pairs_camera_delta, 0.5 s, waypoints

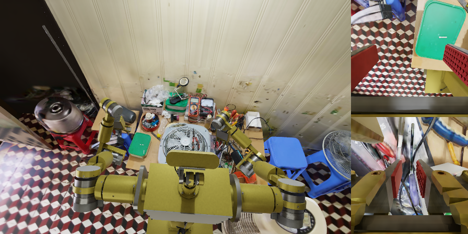R 342 205 1397, 14 62 77, 82 37 -44, 21. L -359 111 1274, 0 52 85, 100 5 -3, 83. Camera 1352, 0 -55 -83

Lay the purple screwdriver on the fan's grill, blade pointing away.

R: position x=+4 y=+13 z=+16 rotation rx=-0.5 ry=+0.7 rz=+0.9 grip=-1 | L: rotation rx=+0.0 ry=-0.1 rz=-0.1
